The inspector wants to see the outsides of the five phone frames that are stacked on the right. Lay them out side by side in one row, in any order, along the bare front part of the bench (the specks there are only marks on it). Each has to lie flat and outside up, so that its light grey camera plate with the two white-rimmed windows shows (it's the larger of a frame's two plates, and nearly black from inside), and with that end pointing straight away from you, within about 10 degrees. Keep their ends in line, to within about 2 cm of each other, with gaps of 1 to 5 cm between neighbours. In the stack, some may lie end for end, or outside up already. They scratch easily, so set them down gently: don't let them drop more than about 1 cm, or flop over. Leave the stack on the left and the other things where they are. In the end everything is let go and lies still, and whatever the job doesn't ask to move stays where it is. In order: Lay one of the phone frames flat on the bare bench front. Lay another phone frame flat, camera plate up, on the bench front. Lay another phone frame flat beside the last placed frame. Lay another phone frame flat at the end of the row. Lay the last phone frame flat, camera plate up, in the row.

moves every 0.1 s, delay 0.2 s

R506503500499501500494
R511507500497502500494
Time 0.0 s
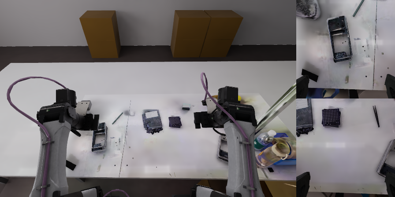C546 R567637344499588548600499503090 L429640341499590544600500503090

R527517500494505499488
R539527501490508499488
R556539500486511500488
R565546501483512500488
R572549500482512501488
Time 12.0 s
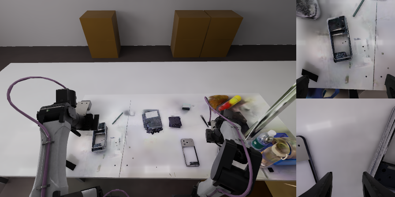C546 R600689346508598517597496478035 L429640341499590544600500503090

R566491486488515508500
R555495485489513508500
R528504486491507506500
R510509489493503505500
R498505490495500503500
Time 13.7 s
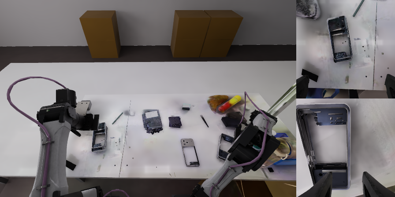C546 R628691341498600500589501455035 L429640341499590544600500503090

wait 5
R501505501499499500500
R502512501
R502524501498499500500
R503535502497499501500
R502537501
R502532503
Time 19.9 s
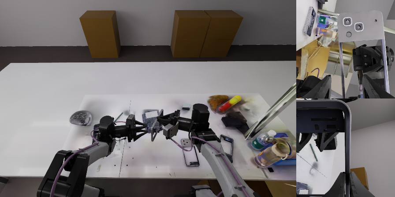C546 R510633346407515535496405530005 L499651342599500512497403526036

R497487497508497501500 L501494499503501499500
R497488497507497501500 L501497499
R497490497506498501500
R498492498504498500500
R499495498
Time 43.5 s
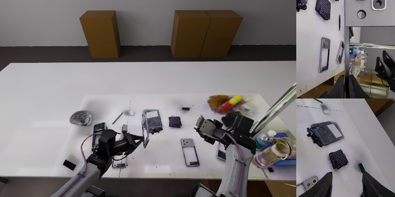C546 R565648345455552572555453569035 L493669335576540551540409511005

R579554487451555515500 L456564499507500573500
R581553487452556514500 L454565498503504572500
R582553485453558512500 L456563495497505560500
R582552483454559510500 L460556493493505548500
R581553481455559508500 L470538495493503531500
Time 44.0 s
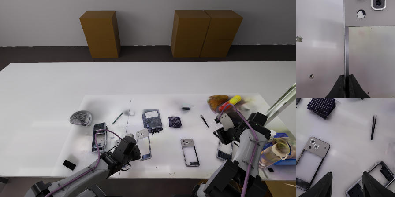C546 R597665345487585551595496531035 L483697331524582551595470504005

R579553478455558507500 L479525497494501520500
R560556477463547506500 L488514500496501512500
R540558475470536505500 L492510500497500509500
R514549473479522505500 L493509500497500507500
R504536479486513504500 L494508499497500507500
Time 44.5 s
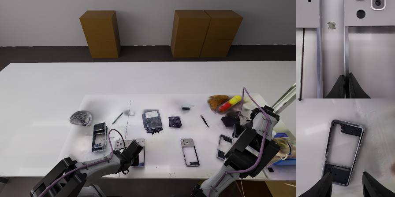C546 R628684346502599512595502469035 L475708329503590544600495502005

R500522484492507503500 L495505500498500505500
R498516486494504503500 L496503500499500505500
R495516486494503505500 L496502501499500504500
R494516485494502505500 L496502501499500504500
R493516485494501506500 L496502501499499504500
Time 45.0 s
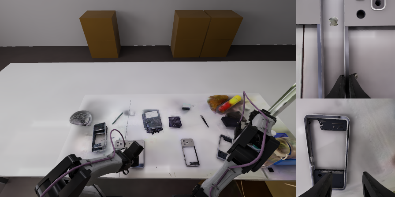C546 R630690344504600506591499459035 L475709328501591543600498502005

R493516485494501506500 L496502501499499503500
R494514487494501505500 L496501500499499503500
R494510491495500504500 L496501499
R495505495497500503500 L497501499
R497501497 L498501499
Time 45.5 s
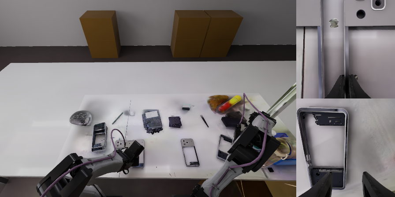C546 R629693341501600501591500458035 L475710329499591542600500502005

R498500499
hold
hold
hold
R501506502500501500500 L501499500
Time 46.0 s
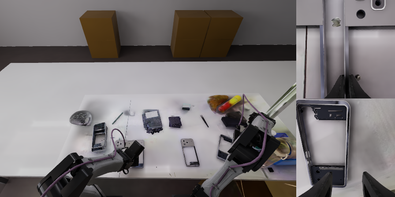C546 R628694340499600500591501458035 L474710328498591542600501502005

R501513503499502500500 L502499501
R502525504498503500500 L502498501500500500519
R503533505498503500500 L502499502500500500519
R504530505 L502496502501500499513
R505523506 L503494502502500498500
R506515507502501497500 L504489503504500496500
R506512507502501496500 L506483505506500494500
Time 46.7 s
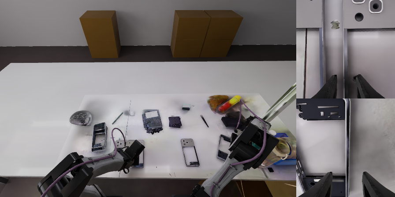C546 R628705339495600495589502454035 L474709329498591542600501502022

R505509506502500497500 L508476508508500492500
R504506505 L508474508509500492500
R504502505 L507476507508500492500
R503501505 L506479506507500493500
R503501505501500498494 L504486504505500495500
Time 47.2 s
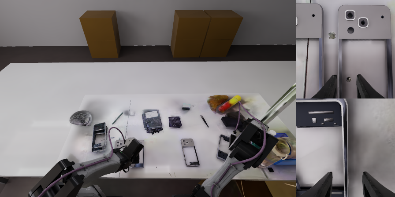C546 R629707340497600497589501454035 L477702332505587550600493502022

R503500505501500498494 L503492502503501497500
R502500504501500499488 L502496501
R501500503500499499488 L502497500
R500500503500499499488 L502497500
R500499502500499499489 L502497500
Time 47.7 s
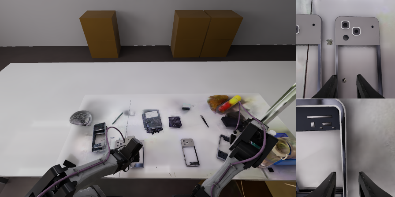C546 R629708340498600497589501454021 L477699332507585553600490502022

R500499502501500500491 L502497500
R500499501500500500493 L501499500
R500499501500500500495
R501499501500500500495
hold
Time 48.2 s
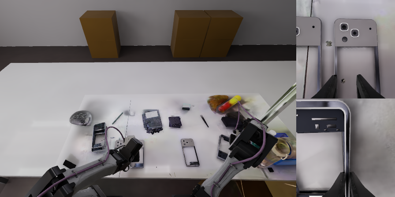C546 R629708341498600497589500454005 L478698333508584554599490501022

hold
R500499500500500500504
hold
hold
L500502499
hold
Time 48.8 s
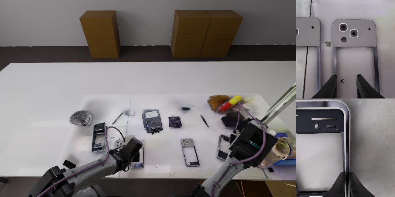C546 R629708341498600497589500454005 L478698333509584554599489501022

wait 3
R501495501501500499500 L501498500500499497500
R502490501502500498500 L502497500500498495500
R503478503505500496500 L503493501499497491500
R505465506507500493500 L504491502499495487500
R494446508515492490500 L506486503498493480500
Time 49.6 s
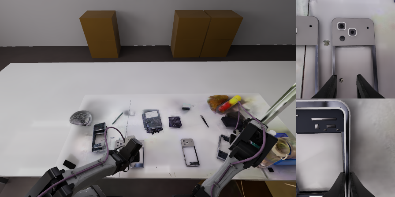C546 R629708341498600497589500454005 L479697332512584554599486501022

R481431510522485488500 L509483502498492475500
R455432508529471489500 L512478503497492467513
R437440511533460492500 L516474503496493462513
R425451512534452493500 L519470503495494458506
R422455515535448493500 L523466503494497455500
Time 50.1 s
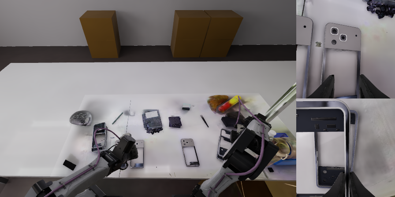C546 R618687340508598520596498472005 L479691334531578555589457511035

R421454517537445492500 L526463503494500453500
R420452517539444491500 L527459503494503452500
R417451515540444490500 L529454503495507451500
R414451513541443490500 L529448503496511451500
R412450510542444490500 L529445503497515454500
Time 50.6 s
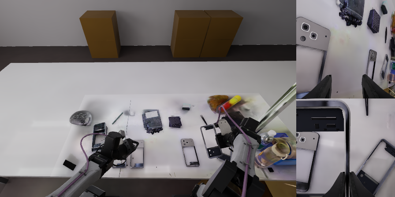C546 R588671342491582557594488532005 L485680336563556553554419522035

R412449508543444490500 L528444502498518457500
R412449506545445491500 L526444500499521462500
R412449504546446491500 L523444499500522466500
R413448502548448492500 L520445498501523472500
R414447500549449493500 L517445498503524477500
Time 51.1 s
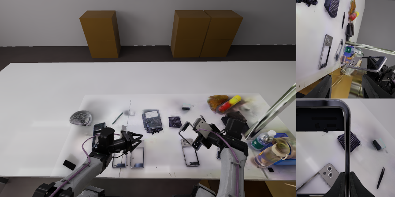C546 R555655345453554570552453571005 L493666339589521539512404525035

R417445499551451495500 L514445500505522483500
R419445498552453496500 L512449500506521487500
R430451498549459498500 L509460498505517491500
R440456498545465500500 L506473498504513494500
R459462498537474501500 L503483497502508497500
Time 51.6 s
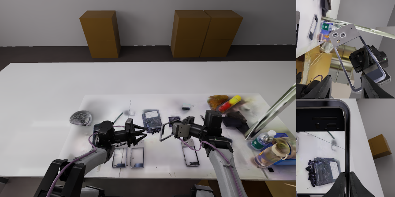C546 R521639346416526548505416555005 L499652340599501517496403524035

R471464497531481502500 L502488499502505498500
R485469496524489502500 L501490500502503499500
R492475495518493502500 L501490502503502499500
R497481496513495502500 L501491503503502499500
R498485496510496501500 L500491503503502499500
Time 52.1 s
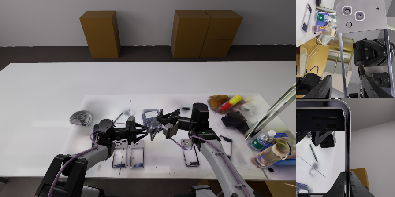C546 R510633347407515534496405531005 L499650339599499512496403525035

R498486496509497501500 L500493503
R499487496508497501500 L500498502
R499489497506498501500
R499491497505498501500
R500494498503499501500
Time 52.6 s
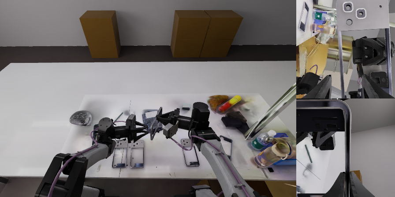C546 R509631346406513532496403525005 L500647339600497509495403522035

R500496498
R501498499
hold
hold
hold
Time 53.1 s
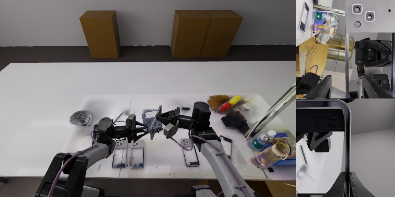C546 R509629345406511531496402521005 L500647339600497510495403522035

R501502501
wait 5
L503499498
L507498497
L514496495500499500500
L519495493
L519494492
L516494494
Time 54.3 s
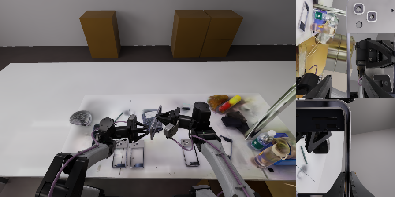C546 R509629345406511531496403522005 L503647338600498509496403523035

L512496497501497501500
L511496498501497501500
L507496499
L504497499
L502497499
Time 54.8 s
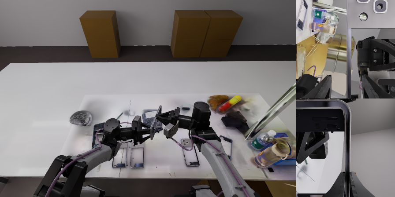C546 R509629345406511531496403522005 L508646336599498510496403523035

L502497498
L502497497502500500494
L502496497502500500494
L501497498502500500488
L500498499501500500488
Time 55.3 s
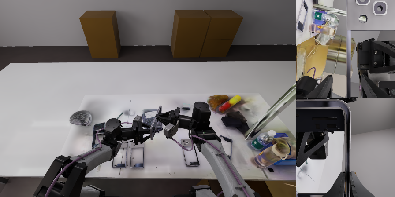C546 R509629345406511531496403522005 L508646337599498511496403523030

L500499499500500500488
L500500500500500500489
L500500500500500500491
L500500500500500500493
L500500500500500500495
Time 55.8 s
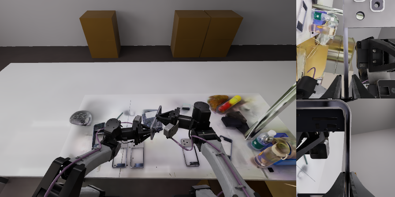C546 R509629345406511531496403522005 L508646336599498511496403522007

L500499500500500500495
hold
R500501500500500500532
R500501500500500500532 L500499500500500499504
R506500498500500499520
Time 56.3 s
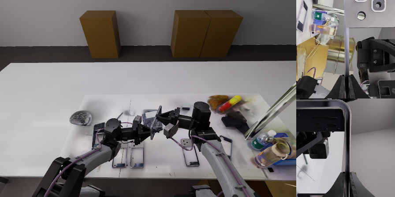C546 R509629345406511532496403522015 L508646336599499511496403522004

R512498496
R530501493495505500500 L495500502
R544500488491508501500 L489501504
R558511488477519502500 L483514505498495503500
R563524488464526504500 L479527505496489506500
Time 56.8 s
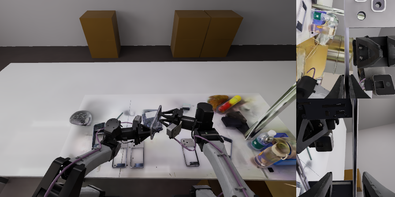C546 R518631346409513539498404528035 L507645337599498512495402522005

R566533491455533507500 L487545498494483516500
R567537492451538509500 L495559494492478525500
R569541492450541511500 L500570495494477540500
R570542493449543512500 L500583495495478552500
R572543494449546513500 L495590498499481563500
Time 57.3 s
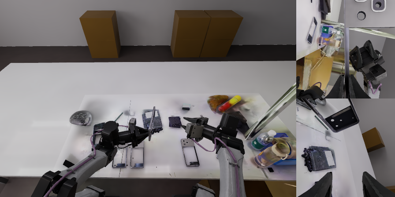C546 R547642345433534566528428564035 L505653336595513530506402521005

R573543494450548513500 L489587500504485569500
R576542494453550513500 L483582500510492572500
R579541494454552512500 L478579500512498574500
R581541494455554511500 L472578498513504573500
R583540494456556510500 L469574497513508571500
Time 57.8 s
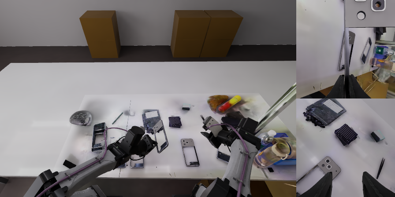C546 R577660344467568565577480560035 L511678332560569542569430517005

R585540493457557508500 L465568497508508559500
R587540492458558506500 L464562497503506548500
R586541491459557503500 L467545498500503533500
R583541489459556502500 L473531499499501523500
R565544487466546500500 L479519499499500515500
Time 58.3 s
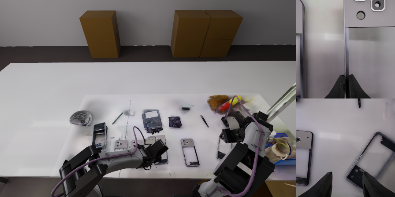C546 R611677345493595532600508499035 L506703330511589544599486503005

R546546485474535500500 L484516498498500512500
R521537484483522500500 L485516496497500511500
R511526489490513500500 L485516495497500510500
R507511495496507499500 L485513495497500509500
R505505498498503499500 L486511495498500509500
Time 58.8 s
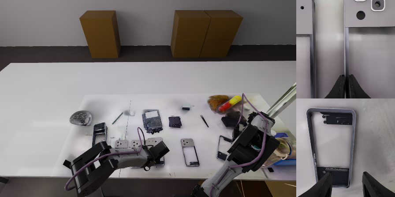C546 R628694342498600502590502457035 L504707331505590544600494502005

R503505498 L486511495498500508500
R501505497 L486511495498500508500
R501505498 L486510496498499508500
R500505498 L486510496498499508500
R500504498 L487509496498499507500
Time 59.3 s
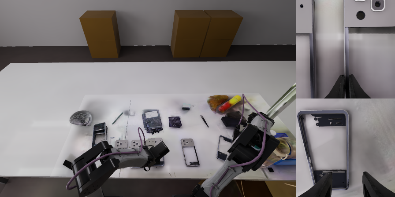C546 R629695342500600501589500455035 L503707331504590544600495502005

R501502498 L491505497498500505500
L494502498
L497501499
L498501499
hold
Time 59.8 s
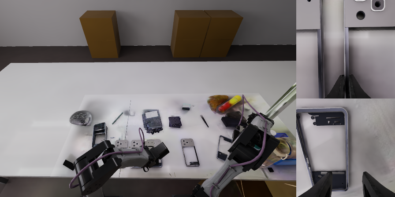C546 R629696341499600500589501455035 L501709330498591542600501502005

hold
hold
hold
hold
hold
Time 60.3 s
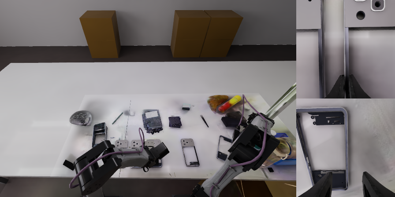C546 R629696341499600500589501455035 L500709330498591542600501502005

R499507500 L501500500
R499514500499499501500 L502498501
R499525499498499501500 L502498501500500500519
R498536498497498501500 L502498501500500500519
R497534497498498501500 L504495502501500498513
R498528499 L505492503502500497500
R500520501 L506486504503500496500
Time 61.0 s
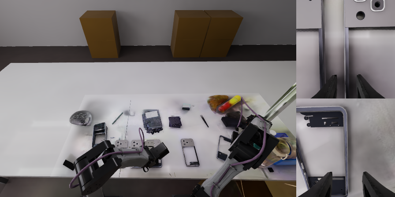C546 R629704340497600497589501455035 L500709329498591542600502502022

R501516502 L508480505504500494500
R499513501 L510473507506500492500
R498510500 L511467508507500490500
R498507499 L510468507506500490500
R497506499 L509471506505500491500
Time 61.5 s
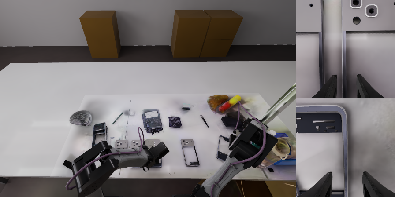C546 R629708341498600498589501455035 L502705330502589545600497502022

R497505498499499500494 L507480504504500494500
R497504499499499500494 L505487502502500496500
R498502500500499500488 L504490502502500497500
R499502500500500500488 L504490502502500497500
R499501500500500500488 L504490502502500497500
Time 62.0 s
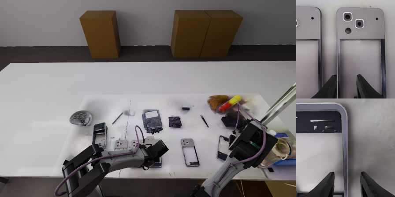C546 R629709341498600498589500455026 L503701331506588547600492502022

R500500500500500500489 L504490503502500497500
R500499500500500500491 L504491503502500497500
R500499500500500500493 L503494502
R500499500500500500495 L503496502
R500499500500500500495 L502498502
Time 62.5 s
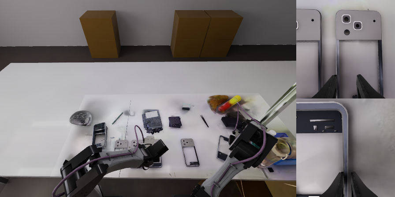C546 R629710341498600498590500456005 L503699331508587548600490502023

L502498501
L502499501
R500500500500500500504
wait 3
R501495501 L500499500499499498500
R502491501502500498500 L500497501498498495500
R504478504504500496500 L500494500497496491500
R506466506507500493500 L500492500496495487500
R494446509515492490500 L499490499494493481500
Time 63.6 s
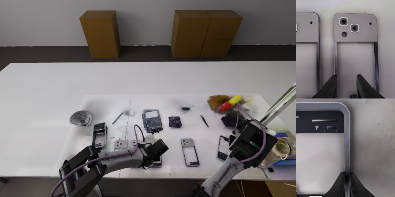C546 R629710341498600498590500456005 L504697332510586549599487502023

R482429511522485488500 L497490498491491476500
R458427511529472489500 L496488496488491470513
R440434516534461491500 L498485496487491464513
R426445517535452492500 L501480495487492460506
R421449519536448493500 L504477495487494457500
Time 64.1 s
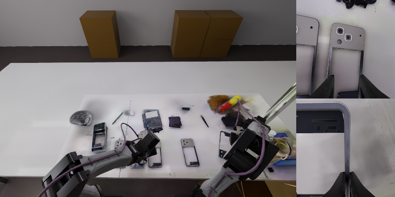C546 R619689339508598520596498474005 L502688335530583547589458516035

R421448521538446492500 L508473496488497454500
R420445520540445491500 L509470496489500453500
R417444518541445491500 L510465496491505452500
R414444516541444491500 L511459496493508451500
R412444513542444491500 L511454496496513452500
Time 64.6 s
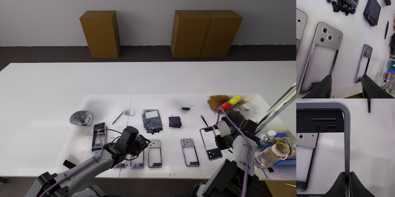C546 R588673342491582556593488533005 L498678337563562546554422532035

R411443510543445491500 L510450495499517454500
R410443507545446492500 L509448493502521459500
R410442505546447492500 L508450492504523464500
R412441503548448493500 L506454489505525472500
R413440502549449494500 L503458488506525477500
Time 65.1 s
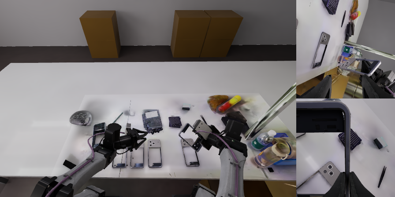C546 R555657345454555570552453571005 L498663342589523539511406531035

R416439500551451496500 L501462487507523483500
R417438499552452497500 L501464489508522487500
R428443498549458499500 L501469489508518492500
R438448498545464500500 L500477490507515495500
R456452497538474502500 L500488490504511497500
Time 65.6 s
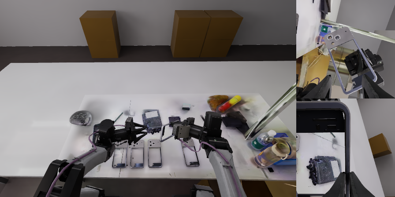C546 R522642346417527548505417555005 L498650342598501520496403525035

R469455496532480502500 L500496492502508499500
R483462496523488503500 L500500494500506499500
R491469496517492502500 L500501495500505500500
R495476495512495502500 L500501496500504500500
R495479495509496502500 L500502497500504500500
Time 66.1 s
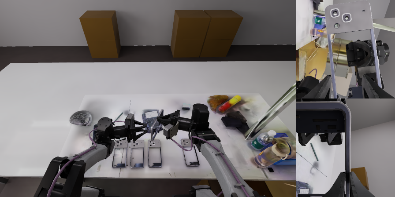C546 R511634347407515535496405531005 L499646340599498514495403522035

R496481495508496502500 L500502498
R496481495508496502500
R497483496507497502500
R498488497505498501500
R499493497
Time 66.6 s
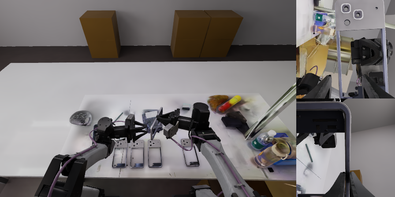C546 R510631346406512533496403524005 L499647339599498510495403522035

R500496498
R500498499
hold
hold
hold
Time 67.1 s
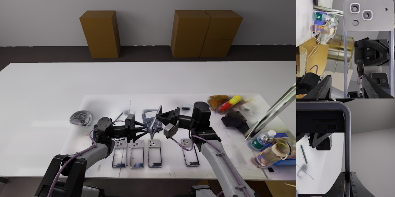C546 R509629346406511532496402522005 L499647339599498510495402522035

L504500500
L508500499
L516499497
L523499495500500499500
L523499495
L519499497
L514499500
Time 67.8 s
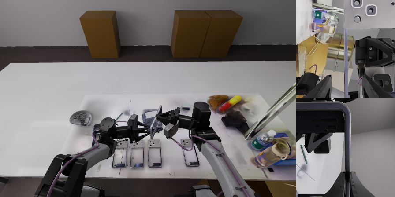C546 R509629346406511532496402522005 L504646337600497508496403522035

L512499500
L508499500
L505500501
L502500501
L502500500
